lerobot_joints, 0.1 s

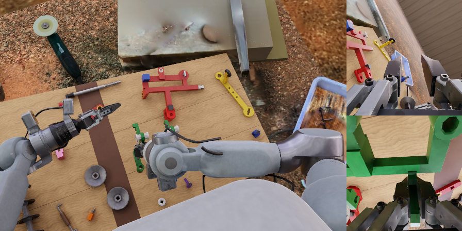R joints -40 63 -39 112 -82 10 -75, 358 17 215, 42 18 -89, 7 97 23, 10. L joints 39 -46 18 -73 -78 31 56, 461 48 341, 17 -98 -9, -48 -16 86, 24. Camera 101 9 1213, 30 -11 -95, -35 -94 0
{"right_j1.pos": -39.8, "right_j2.pos": 62.8, "right_j3.pos": -39.3, "right_j4.pos": 111.9, "right_j5.pos": -82.4, "right_j6.pos": 10.0, "right_j7.pos": -75.3, "right_grip.pos": 10, "left_j1.pos": 38.6, "left_j2.pos": -46.2, "left_j3.pos": 17.9, "left_j4.pos": -72.6, "left_j5.pos": -78.2, "left_j6.pos": 30.9, "left_j7.pos": 55.6, "left_grip.pos": 24}

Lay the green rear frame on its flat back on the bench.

{"right_j1.pos": -40.3, "right_j2.pos": 67.9, "right_j3.pos": -49.1, "right_j4.pos": 106.2, "right_j5.pos": -93.9, "right_j6.pos": 10.2, "right_j7.pos": -79.4, "right_grip.pos": 0, "left_j1.pos": 37.6, "left_j2.pos": -45.5, "left_j3.pos": 20.2, "left_j4.pos": -72.6, "left_j5.pos": -79.8, "left_j6.pos": 29.7, "left_j7.pos": 55.2, "left_grip.pos": 25}
